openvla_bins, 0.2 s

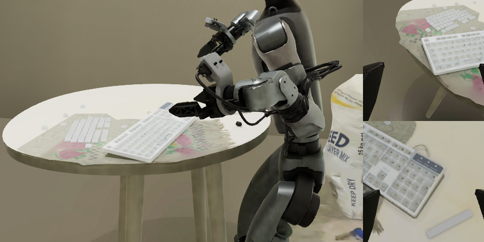R 73 -202 1465, -76 65 -1, -25 -27 93, 82. L 11 -34 945, -76 7 64, 60 -30 74, 82. Camera 423, 0 -95 -30

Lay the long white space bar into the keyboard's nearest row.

128 134 136 147 99 112 226 128 128 128 128 128 128 255
